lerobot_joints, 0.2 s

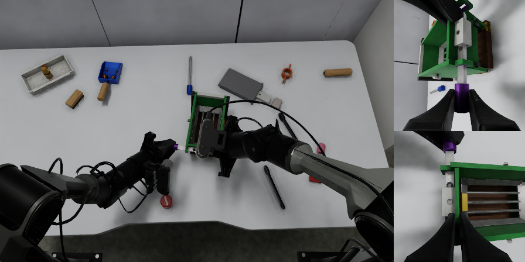R joints 37 99 -54 19 22 -63, 291 -35 96, 25 45 -86, 97 -16 20, 5. L joints -28 105 -24 16 -51 72, 303 76 76, 62 -62 -48, -55 9 -83, 17. Camera 9 2 853, 40 0 -92, -1 -100 -1
{"right_j1.pos": 37.2, "right_j2.pos": 99.4, "right_j3.pos": -54.4, "right_j4.pos": 18.7, "right_j5.pos": 22.1, "right_j6.pos": -62.5, "right_grip.pos": 5, "left_j1.pos": -27.7, "left_j2.pos": 105.4, "left_j3.pos": -23.6, "left_j4.pos": 15.6, "left_j5.pos": -51.2, "left_j6.pos": 72.2, "left_grip.pos": 17}

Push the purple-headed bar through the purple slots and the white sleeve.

{"right_j1.pos": 37.2, "right_j2.pos": 99.8, "right_j3.pos": -54.1, "right_j4.pos": 18.8, "right_j5.pos": 21.8, "right_j6.pos": -63.1, "right_grip.pos": 0, "left_j1.pos": -30.6, "left_j2.pos": 105.3, "left_j3.pos": -25.2, "left_j4.pos": 13.3, "left_j5.pos": -49.0, "left_j6.pos": 72.7, "left_grip.pos": 0}
